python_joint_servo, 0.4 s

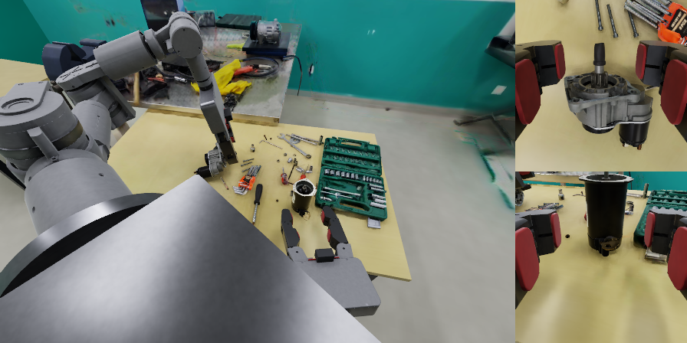R joints 93 -98 20 79 -59 -24 -118, 480 199 76, 64 73 -24, 75 -66 0, 106. L joints 5 22 -18 -96 -87 93 8, 506 588 83, 18 -5 -98, -61 -79 -7, 95. Torso joints 476. Base. Head 46 48. Camera 118 44 690, 47 48 -75, 71 -70 0
right.servo_j([1.622, -1.716, 0.346, 1.384, -1.037, -0.421, -2.060])
right.gripper.move(0.106)
left.servo_j([0.086, 0.383, -0.320, -1.673, -1.518, 1.625, 0.145])
left.gripper.move(0.095)
torso.move(0.476)
base.move(0.000, 0.000, 0.000)
head.move(0.798, 0.842)

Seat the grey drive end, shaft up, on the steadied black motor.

right.servo_j([1.686, -1.755, 0.334, 1.308, -1.031, -0.426, -2.001])
right.gripper.move(0.099)
left.servo_j([0.122, 0.362, -0.319, -1.679, -1.510, 1.579, 0.157])
left.gripper.move(0.079)
